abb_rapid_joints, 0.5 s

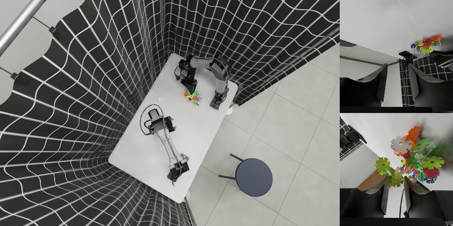R joints -3 105 62 -71 -44 -12, 199 -207 78, -26 70 -66, -13 -71 -70, 30. L joints -33 92 88 -85 18 -83, 187 87 198, -15 -27 -95, 77 -64 6, 44. Camera 118 252 1385, 10 -18 -98, -85 -52 1
T_ROB_R: MoveAbsJ [-2.6,104.8,61.8,-71.3,-43.6,-11.5], vmax, fine, tool0;
T_ROB_R: g_MoveTo 29.8;
T_ROB_L: MoveAbsJ [-32.7,92.1,88.0,-84.7,18.0,-82.9], vmax, fine, tool0;
T_ROB_L: g_MoveTo 43.6;

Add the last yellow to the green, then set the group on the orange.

T_ROB_R: MoveAbsJ [-2.5,104.8,61.8,-71.3,-43.0,-11.5], vmax, fine, tool0;
T_ROB_R: g_MoveTo 0.0;
T_ROB_L: g_MoveTo 44.0;
